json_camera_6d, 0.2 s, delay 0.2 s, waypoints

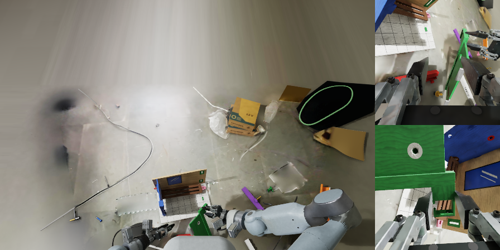R 87 433 1319, -70 4 72, -33 -90 -27, 32. L -84 476 1238, 65 -15 74, 70 -27 -67, 45. Camera 1564, -2 -50 -87
{"right": {"position": [0.087, 0.433, 1.319], "rotation": [-0.636, 0.423, -0.645, -0.330, -0.905, -0.268], "gripper": 0.032}, "left": {"position": [-0.084, 0.476, 1.238], "rotation": [-0.300, -0.952, 0.067, 0.696, -0.266, -0.667], "gripper": 0.045}}

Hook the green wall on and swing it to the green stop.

{"right": {"position": [0.039, 0.413, 1.314], "rotation": [-0.452, 0.662, -0.597, -0.529, -0.738, -0.419], "gripper": 0.000}, "left": {"position": [-0.084, 0.476, 1.238], "rotation": [-0.299, -0.952, 0.066, 0.696, -0.265, -0.667], "gripper": 0.045}}
